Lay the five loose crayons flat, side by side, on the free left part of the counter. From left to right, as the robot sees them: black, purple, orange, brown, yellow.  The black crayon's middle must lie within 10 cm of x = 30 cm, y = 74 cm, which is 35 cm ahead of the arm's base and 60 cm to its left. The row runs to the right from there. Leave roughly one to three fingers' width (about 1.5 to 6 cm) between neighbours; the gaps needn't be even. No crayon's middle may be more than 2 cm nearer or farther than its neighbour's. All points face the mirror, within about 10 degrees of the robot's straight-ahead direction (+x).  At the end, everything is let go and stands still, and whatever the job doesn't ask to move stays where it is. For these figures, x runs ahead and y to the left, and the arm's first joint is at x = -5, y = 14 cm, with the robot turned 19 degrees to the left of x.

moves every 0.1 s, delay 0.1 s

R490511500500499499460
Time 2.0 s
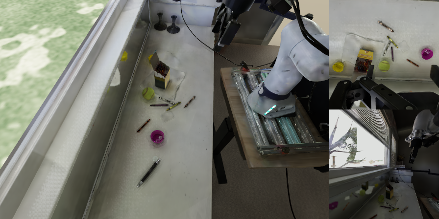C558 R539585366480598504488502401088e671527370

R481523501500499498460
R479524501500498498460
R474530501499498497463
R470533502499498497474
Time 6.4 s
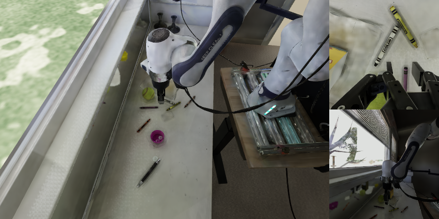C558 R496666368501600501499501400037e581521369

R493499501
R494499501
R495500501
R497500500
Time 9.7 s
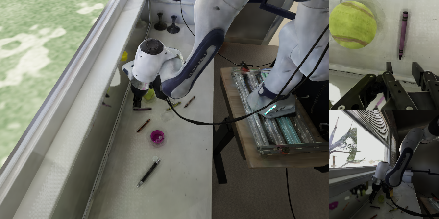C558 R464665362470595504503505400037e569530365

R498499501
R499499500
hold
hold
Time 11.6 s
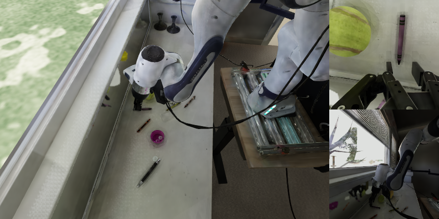C558 R464669360469595506500506400037e567532363

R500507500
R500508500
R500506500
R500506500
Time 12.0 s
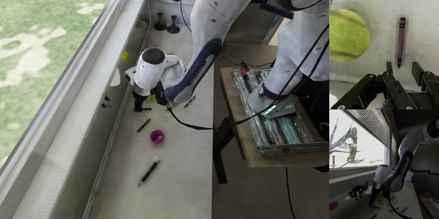C558 R465671360469595506500506400037e566533363

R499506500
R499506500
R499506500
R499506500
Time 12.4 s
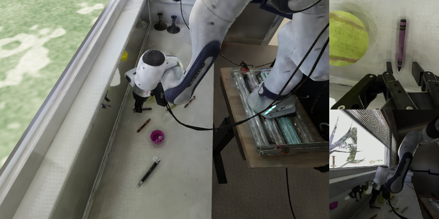C558 R465673360469595506500506400037e565534362

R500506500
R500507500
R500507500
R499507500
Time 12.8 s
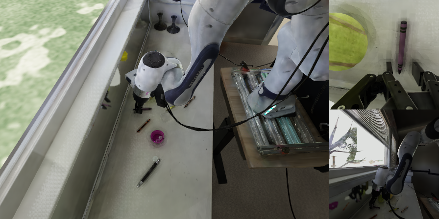C558 R465675360470595506500506400037e564535362

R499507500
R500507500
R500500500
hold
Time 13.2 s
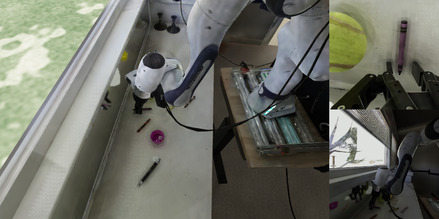C558 R464675360469595506500506400037e563535362

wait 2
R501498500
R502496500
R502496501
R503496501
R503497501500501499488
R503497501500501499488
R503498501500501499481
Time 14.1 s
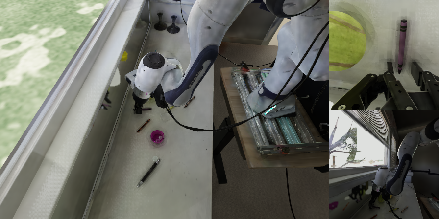C558 R464675360469595506500506400030e563535362

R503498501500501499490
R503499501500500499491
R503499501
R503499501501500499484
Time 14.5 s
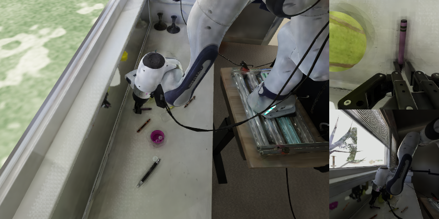C558 R464675360469595506499506400016e563535362

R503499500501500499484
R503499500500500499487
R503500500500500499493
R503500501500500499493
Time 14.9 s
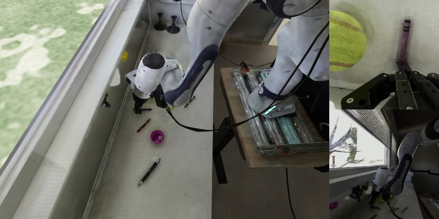C558 R464675360469595506499507400006e563535362

R503500501500500499493
R503500501
R503500501
R503499501
R503499501
R504498501
R505496500
R506492500
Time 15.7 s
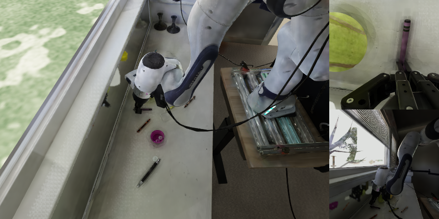C558 R464675360469595507499507400006e564535362

R507489500
R507483499
R507478499
R506475499
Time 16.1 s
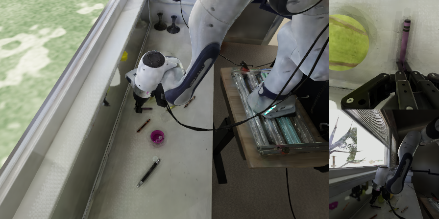C558 R465673361470595507499507400006e565534362

R505473499
R505479498
R505486498
R505493497
